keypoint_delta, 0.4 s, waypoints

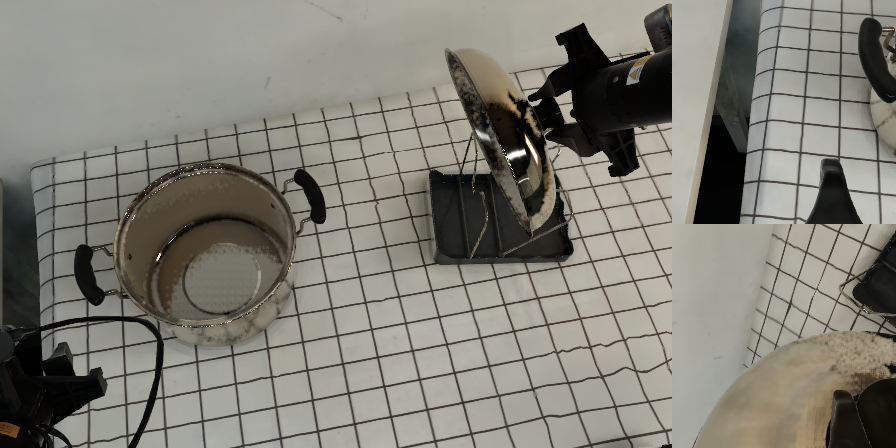R 223 531 401, -31 83 46, 43 55 -72, 36. L -289 610 160, -20 69 69, 96 -1 29, 41. Camera 835, 0 89 46, 100 0 0

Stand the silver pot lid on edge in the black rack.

R522505500521525471483483519 L500500500503499501495499498
